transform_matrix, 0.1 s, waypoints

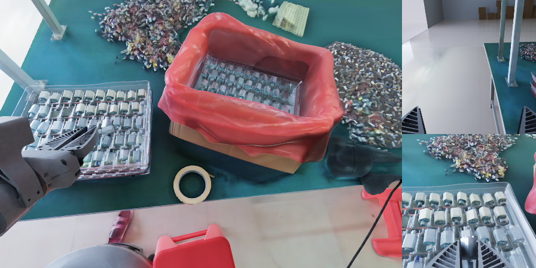R 587 -211 150, 78 -13 -62, -12 -99 6, 18. L 341 273 276, 94 3 -35, 2 -100 -3, 119. Camera 365 -429 547, 45 -10 -89, -10 -99 6
right matrix: 0.619 -0.115 0.777 0.587 -0.027 -0.992 -0.126 -0.211 0.785 0.057 -0.617 0.150; gripper: 0.018
left matrix: 0.354 0.019 0.935 0.341 -0.020 -0.999 0.028 0.273 0.935 -0.029 -0.353 0.276; gripper: 0.119

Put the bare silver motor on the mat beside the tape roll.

right matrix: 0.647 -0.096 0.756 0.542 -0.016 -0.994 -0.113 -0.267 0.762 0.061 -0.645 0.150; gripper: 0.012
